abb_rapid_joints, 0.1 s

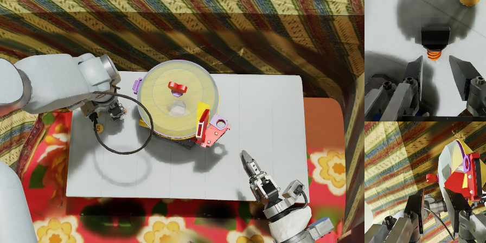R joints -67 18 -37 118 139 23 -50, 336 -132 265, 83 55 2, -2 6 -100, 25. L joints -36 -68 126 -80 83 -24 -12, 493 204 45, 5 -9 -99, 85 53 0, 32. Camera 117 -5 1316, 27 2 -96, 7 -100 0
T_ROB_R: MoveAbsJ [-67.2,18.1,-37.4,118.5,139.2,23.2,-49.6], vmax, fine, tool0;
T_ROB_R: g_MoveTo 24.7;
T_ROB_L: MoveAbsJ [-36.3,-67.5,125.7,-80.1,83.5,-23.7,-12.4], vmax, fine, tool0;
T_ROB_L: g_MoveTo 31.6;

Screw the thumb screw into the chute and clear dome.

T_ROB_R: g_MoveTo 24.3;
T_ROB_L: MoveAbsJ [-35.3,-68.2,125.6,-79.5,83.1,-23.8,-11.6], vmax, fine, tool0;
T_ROB_L: g_MoveTo 32.5;
